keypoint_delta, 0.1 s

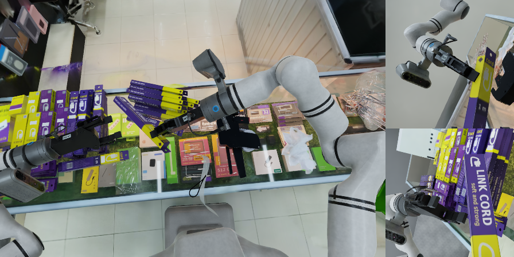R -88 457 140, -85 48 -24, 39 86 32, 24. L -208 454 153, 92 8 39, 7 93 -35, 57. Camera 660, 0 95 32, 100 0 0

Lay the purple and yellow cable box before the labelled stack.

R505504500495484510483468493 L507501503501496501501504498
